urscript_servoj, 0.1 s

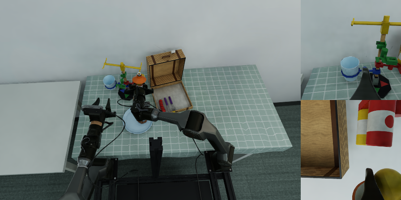R joints 65 126 -99 -82 60 -75, 397 91 205, 95 0 -32, 2 100 6, 33. L joints -5 42 -18 3 -11 -3, 269 264 260, 98 -13 -14, -13 -99 -5, 44. Camera -155 49 981, 50 -1 -87, -7 -100 -2
servoj([1.1417, 2.2010, -1.7198, -1.4399, 1.0485, -1.3023]) # right
rq_move(170) # right
servoj([-0.0920, 0.7381, -0.3076, 0.0550, -0.1834, -0.0468]) # left
rq_move(144) # left

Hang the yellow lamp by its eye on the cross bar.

servoj([1.1425, 2.2016, -1.7279, -1.4397, 1.0458, -1.3080]) # right
rq_move(255) # right
servoj([-0.0922, 0.7490, -0.3077, 0.0546, -0.1821, -0.0465]) # left
rq_move(141) # left
